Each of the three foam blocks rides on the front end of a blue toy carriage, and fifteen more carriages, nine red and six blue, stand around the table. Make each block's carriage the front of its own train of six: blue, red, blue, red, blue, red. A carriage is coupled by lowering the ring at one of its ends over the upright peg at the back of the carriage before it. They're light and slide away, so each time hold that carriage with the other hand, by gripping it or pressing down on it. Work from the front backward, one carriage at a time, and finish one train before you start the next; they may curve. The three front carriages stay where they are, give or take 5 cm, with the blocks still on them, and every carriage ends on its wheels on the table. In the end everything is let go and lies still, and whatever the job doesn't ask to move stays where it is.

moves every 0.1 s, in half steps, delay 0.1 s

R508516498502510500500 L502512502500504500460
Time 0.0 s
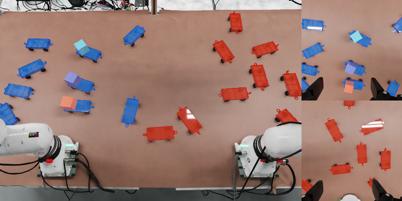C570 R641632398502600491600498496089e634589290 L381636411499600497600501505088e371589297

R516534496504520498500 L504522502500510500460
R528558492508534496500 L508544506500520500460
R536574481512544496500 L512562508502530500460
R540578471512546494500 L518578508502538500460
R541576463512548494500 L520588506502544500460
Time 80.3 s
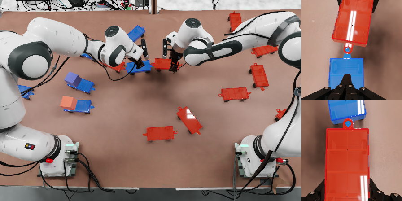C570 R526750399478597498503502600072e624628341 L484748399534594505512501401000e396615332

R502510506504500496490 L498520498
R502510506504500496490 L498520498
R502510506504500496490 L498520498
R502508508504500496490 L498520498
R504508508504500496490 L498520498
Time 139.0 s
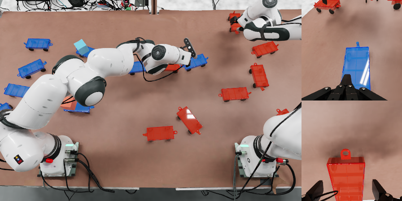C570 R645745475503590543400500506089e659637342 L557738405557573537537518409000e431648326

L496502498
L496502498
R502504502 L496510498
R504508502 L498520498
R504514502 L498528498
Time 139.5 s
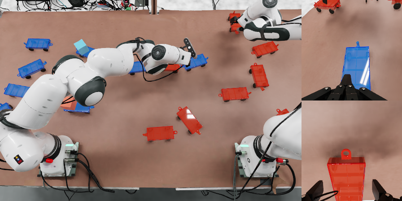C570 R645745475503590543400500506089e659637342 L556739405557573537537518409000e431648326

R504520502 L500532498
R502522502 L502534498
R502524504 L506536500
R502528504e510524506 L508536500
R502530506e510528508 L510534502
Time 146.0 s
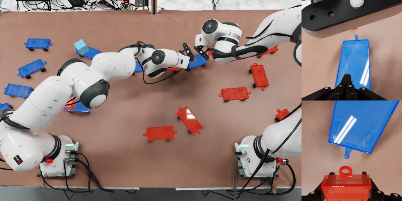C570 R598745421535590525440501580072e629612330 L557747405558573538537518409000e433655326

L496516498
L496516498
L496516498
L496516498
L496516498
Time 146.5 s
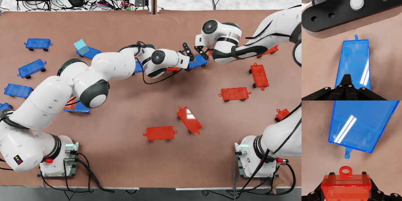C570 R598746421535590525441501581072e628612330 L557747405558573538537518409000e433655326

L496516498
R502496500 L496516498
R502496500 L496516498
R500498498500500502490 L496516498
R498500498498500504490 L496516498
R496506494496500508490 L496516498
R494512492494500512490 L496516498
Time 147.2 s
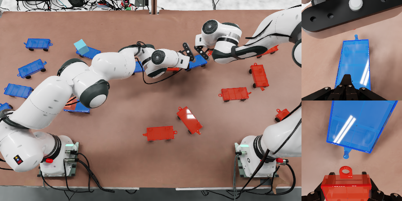C570 R598746421535590526441500581072e628612330 L557747405558573538537518409000e433655326

R496512490492500510490 L496516498
R496516486490500512490 L496516498
R494522480486500514490 L496516498
R492524478486500514490 L496516498
R494526478488498512490 L496516498
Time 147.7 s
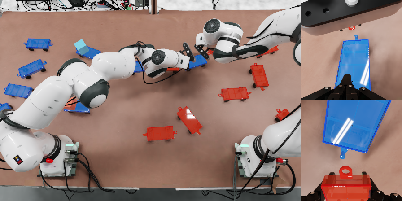C570 R597746422531592526441497581072e629612330 L557747405558573538537518409000e433655326

R494526480488498510490 L496516498
R494522480488498508490 L496516498
R494516482490498506490 L496516498
R494512482490498506490 L496516498
R494510484490498506490 L496516498
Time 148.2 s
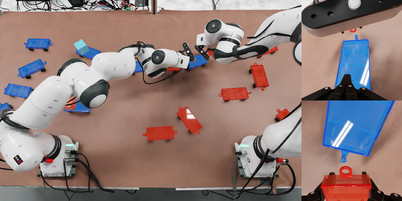C570 R597749422529592525441497581072e630613331 L557747405558573538537518409000e433655326

R494510484490498506490 L496516498
R494510484490498506490 L496516498
R494510484490498506490 L496516498
R494510484490498506490 L496516498
R496510486492498504490 L496516498
R498508490494500504490 L496516498
R500506492 L496516498
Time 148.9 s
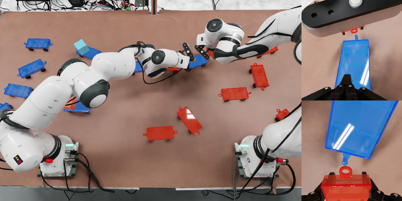C570 R597749421527594522441498581072e631613331 L557747405558573538537518409000e433655326

R498502494 L496516498
R498502496 L496516498
R498500496 L496516498
R498500496 L496516498
R498500496 L496516498
L496516498
L496516498
L496516498
L496516498
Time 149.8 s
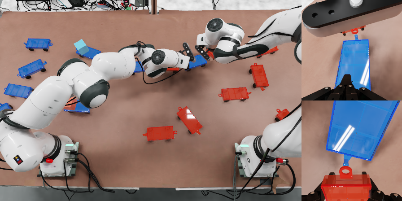C570 R596750420526594521441499581072e631613331 L557747405558573538537518409000e433655326

L496516498
R502504500 L496516498
R504506500 L496516498
R502508500 L496516498
R502510502 L496516498
R500508502 L496516498
R500508504 L496516498
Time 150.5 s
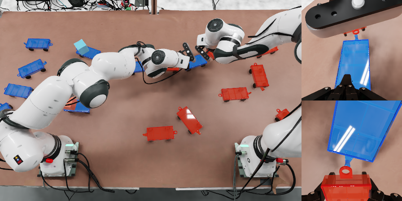C570 R596751419526594520441499581072e631614332 L557747405558573538537518409000e433655326

R502508504 L496516498
R502510506 L496516498
R502510506 L496516498
R502510508 L496516498
R502508508 L496516498
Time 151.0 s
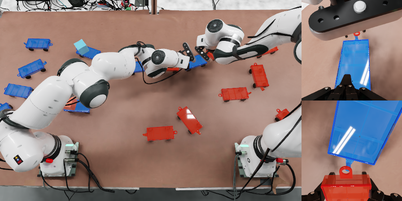C570 R596752419526595519441500581072e632614332 L557747405558573538537518409000e433655326

R504508510 L496516498
R504508510 L496516498
R504508512 L496516498
R504508512 L496516498
R504506512 L496516498
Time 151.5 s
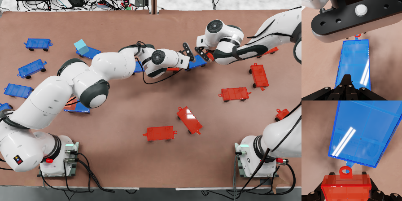C570 R596753418525595519441500581072e632615332 L557747405558573538537518409000e433655326

R504506514506500498490 L496516498
R504506514506500496490 L496516498
R504508514506500496490 L496516498
R504508514506500496490 L496516498
R504510514506500496490 L496516498
R504510514506500496490 L496516498
R504512514506500496490 L496516498
R504514514506500496490 L496516498
R504516514506500496490 L496516498
R504520514506500496490 L496516498
R504522514506500496490 L496516498
R504524514506500498490 L496516498
R504522514506500498490 L496516498
R504520514506500498490 L496516498
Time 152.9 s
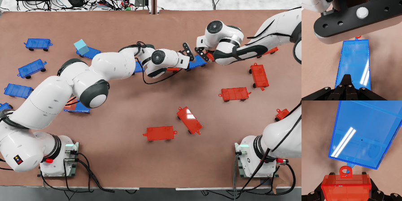C570 R596754418525595519441500580072e632615333 L557747405558573538537518409000e433655326

R504520514506500496490 L496516498
R504520514506500496490 L496516498
R504520514506500496490 L496516498
R504520514506500496490 L496516498
R504520514506500496490 L496516498
R502520510 L496516498
R502520510 L496516498
R502520510 L496516498
R502520510 L496516498
R502520510 L496516498
R502520510 L496516498
R502520510 L496516498
R502520510 L496516498
R502520510 L496516498
R502520510 L496516498
R502520510 L496516498
R502520510 L496516498
R502520510 L496516498
R504520510 L496516498
R504520510504502496490 L496516498
R504520510506502496490 L496516498
R504520510506502496490 L496516498
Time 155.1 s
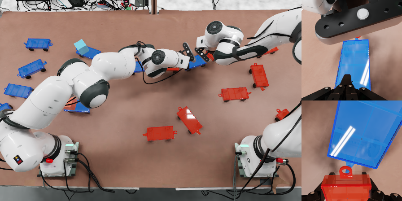C570 R596754419526594520440499580072e631615333 L557747405558573538537518409000e433655326

R504520510506502496490 L496516498
R502520508504502496490 L496516498
R502520508504502496490 L496516498
R502520508504502496490 L496516498
R502520508504502496490 L496516498
R504520508504504496490 L496516498
R504522508506504496490 L496516498
R504522508506504494490 L496516498
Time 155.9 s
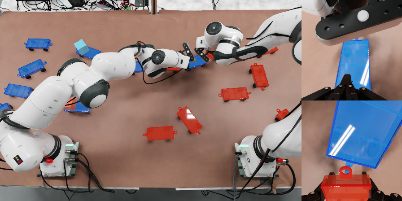C570 R596754419527594521440499580072e631615333 L557747405558573538537518409000e433655326

R502522506504502494490 L496516498
R502522506504502496490 L496516498
R502522506 L496516498
R502522504 L496516498
R502522504 L496516498
R502522504 L496516498
R502522504 L496516498
R502522504 L496516498
R502522504 L496516498
R502522504 L496516498
R502522504 L496516498
R502522504 L496516498
R502522504 L496516498
R502522504 L496516498
R502522504 L496516498
R502522506 L496516498
R502522506504502496490 L496516498
R502522506504502496490 L496516498
R502522506504502494490 L496516498
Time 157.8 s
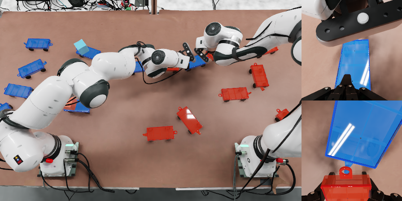C570 R596754420528593522440499580072e630615333 L557747405558573538537518409000e433655326

R502522506504504494490 L496516498
R502522504504504494490 L496516498
R502522504504504496490 L496516498
R502522504504504496490 L496516498
R502522504504504496490 L496516498
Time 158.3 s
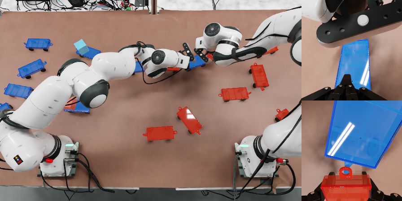C570 R597754420529593523440499580072e630615333 L557747405558573538537518409000e433655326

R502522504504504496490 L496516498
R502522504504502494490 L496516498
R502522504504502494490 L496516498
R502522504504502494490 L496516498
R502522504504504494490 L496516498
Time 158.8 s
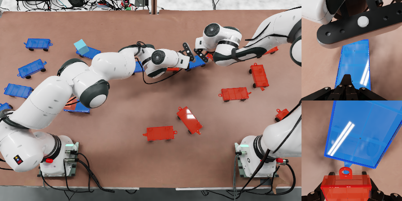C570 R597754420529593524440499580072e630615333 L557747405558573538537518409000e433655326

R502522504504504496490 L496516498
R502522502504504496490 L496516498
R502522502504504496490 L496516498
R502522502 L496516498
R502522502 L496516498
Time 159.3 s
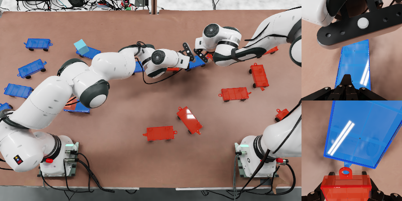C570 R597754420530592524440499580072e629615333 L557747405558573538537518409000e433655326

R502522502 L496516498
R502522502 L496516498
R502522502 L496516498
R502522502 L496516498
R502522502 L496516498
R502522502 L496516498
R502522502 L496516498
R502522502 L496516498
R502522502 L496516498
R502520502 L496516498
R502516502 L496516498
R502508500 L496516498
R500498500 L496516498
R500496500 L496516498
R500494500 L496516498
R500490500 L496516498
R500484500 L496516498
R500472500 L496516498
R500458500 L496516498
R502458500502502494490 L496516498
R506460502502502492490 L496516498
R508470500502502492490 L496516498
R506478500500502494490 L496516498
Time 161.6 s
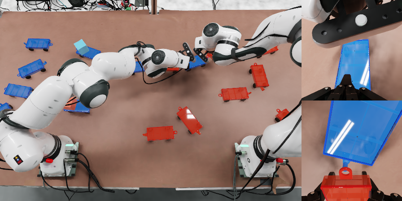C570 R596751421531592525440498580072e629614332 L557747405558573538537518409000e433655326

R506482500 L496516498
R504482500 L496516498
R504480500 L496516498
R504480500 L496516498
R504480500 L496516498
R504480500 L496516498
R504480500 L496516498
R502482500 L496516498
R500484500 L496516498
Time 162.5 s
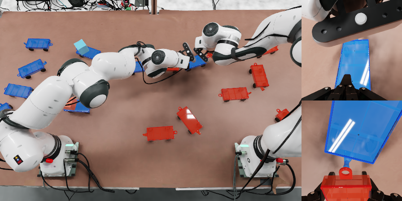C570 R597751420532592524441500580072e629614332 L557747405558573538537518409000e433655326

R500488500 L496516498
R500494500 L496516498
R502496500 L496516498
L496516498
L496516498
L496516498
L496516498
L496516498
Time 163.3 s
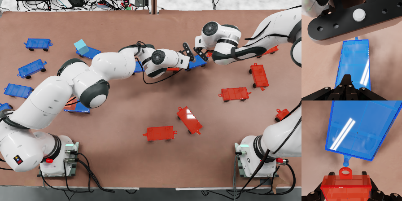C570 R597749421533591524441500580072e628613331 L557747405558573538537518409000e433655326

L496516498
L496516498
L496516498
L496516498
L496516498
L496516498
R500504498 L496516498
R502506498 L496516498
R502510498 L496516498
R502512498 L496516498
R500514498 L496516498
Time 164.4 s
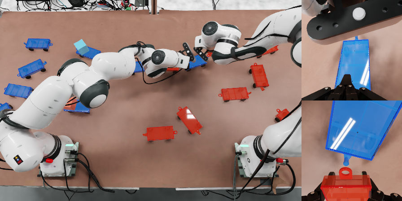C570 R597749421533591525440500580072e628613331 L557747405558573538537518409000e433655326

R500514498 L496516498
R500516498 L496516498
R500520500 L496516498
R500520500 L496516498
R498522500 L496516498
R498524500 L496516498
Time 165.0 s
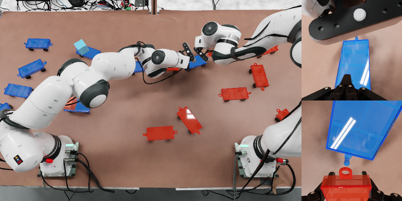C570 R597749421534591524440500580072e628613331 L557747405558573538537518409000e433655326

R496524500 L496516498
R496524500 L496516498
R496524500 L496516498
R496524502 L496516498
R496522502 L496516498
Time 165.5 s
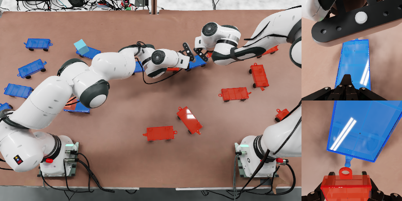C570 R597750420534591524440501580072e628614331 L557747405558573538537518409000e433655326

R496522504 L496516498
R496522504 L496516498
R496522504 L496516498
R496524504 L496516498
R496524506 L496516498
R496524506 L496516498
R496524506 L496516498
R494524506 L496516498
